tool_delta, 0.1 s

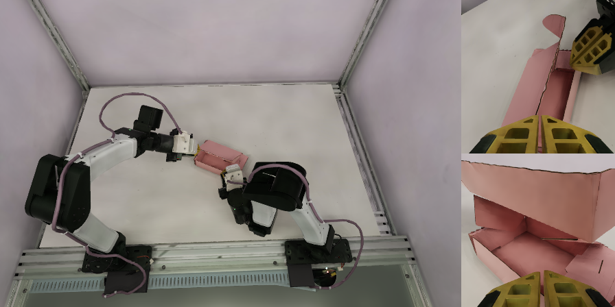R -7 839 449, -29 15 94, 95 -1 30, 0. L -106 752 483, 82 56 16, -8 38 -92, 0. Camera 900, 1 85 53, 100 -1 0

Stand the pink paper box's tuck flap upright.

R500500500 L497489496511494499500
